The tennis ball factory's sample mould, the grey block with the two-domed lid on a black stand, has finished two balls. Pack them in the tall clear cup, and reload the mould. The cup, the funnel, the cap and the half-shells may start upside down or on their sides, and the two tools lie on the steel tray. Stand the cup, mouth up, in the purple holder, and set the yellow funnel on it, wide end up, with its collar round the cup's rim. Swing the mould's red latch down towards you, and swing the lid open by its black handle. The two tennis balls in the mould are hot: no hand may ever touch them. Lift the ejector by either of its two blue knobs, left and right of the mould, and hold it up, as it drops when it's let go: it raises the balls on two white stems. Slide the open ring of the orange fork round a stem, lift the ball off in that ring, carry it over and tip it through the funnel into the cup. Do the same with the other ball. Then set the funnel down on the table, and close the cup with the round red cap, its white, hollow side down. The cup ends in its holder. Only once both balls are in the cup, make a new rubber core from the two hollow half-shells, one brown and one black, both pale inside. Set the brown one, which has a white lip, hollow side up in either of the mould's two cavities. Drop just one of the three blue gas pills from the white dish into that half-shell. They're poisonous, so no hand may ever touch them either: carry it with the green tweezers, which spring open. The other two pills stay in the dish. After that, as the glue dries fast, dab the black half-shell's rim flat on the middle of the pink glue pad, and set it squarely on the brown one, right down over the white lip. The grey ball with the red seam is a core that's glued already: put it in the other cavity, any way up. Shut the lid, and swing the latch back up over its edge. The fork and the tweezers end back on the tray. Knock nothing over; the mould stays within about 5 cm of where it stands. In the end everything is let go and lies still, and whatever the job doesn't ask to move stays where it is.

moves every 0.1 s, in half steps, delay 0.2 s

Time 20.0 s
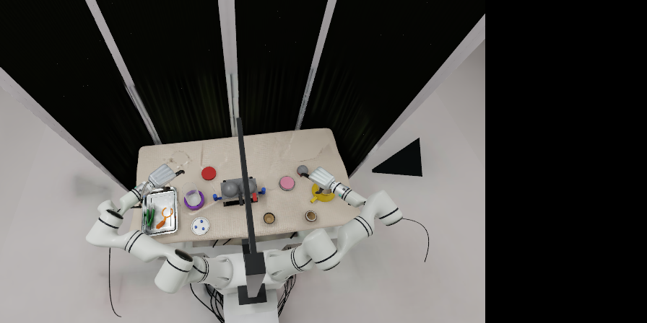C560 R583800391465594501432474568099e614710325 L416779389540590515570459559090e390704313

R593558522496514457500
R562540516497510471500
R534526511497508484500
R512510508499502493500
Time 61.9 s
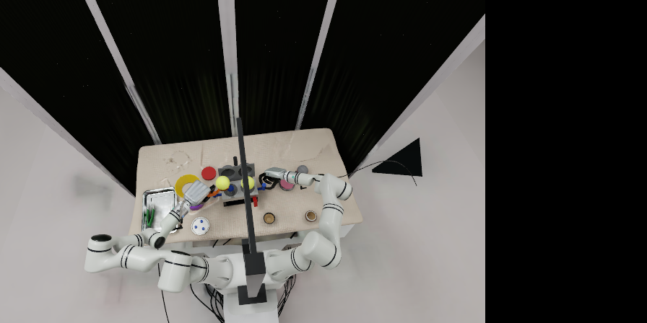C560 R522813396435554447437499577021e584725351 L456779370554582519554449567017e382713295

L449476482503494500490
L446482484501494502490
L441488484498492504490
L443490487498492504490
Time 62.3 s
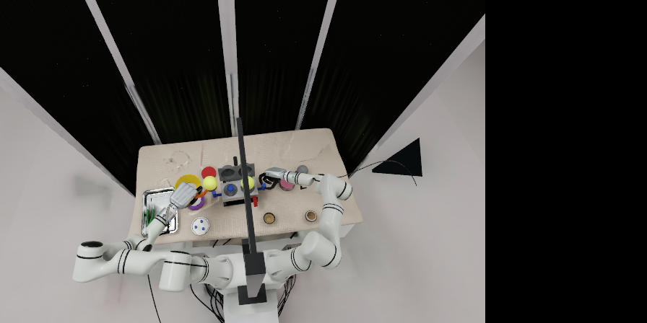C560 R522813396435554447437498577021e584725351 L443773366553581524549447569017e383702288

L468494492
L473500496500496503490
L473504496
L471506496498496504490
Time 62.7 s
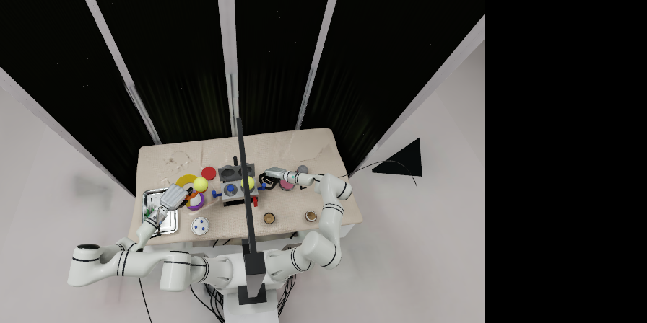C560 R522813396435554447437498577021e584725351 L435772364551583525548449572017e384697285

L477504498
L483502498498498501490
L483502498
L485502497498498501490
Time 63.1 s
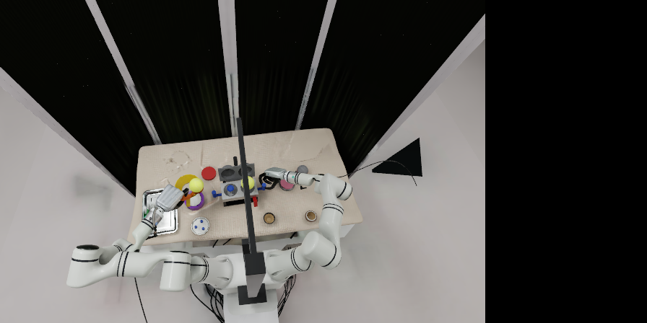C560 R522813396435554447437498577021e584725351 L430773364549584525547451573017e384696285

L483502498
L485502497498496501490
L489502499
L496500498
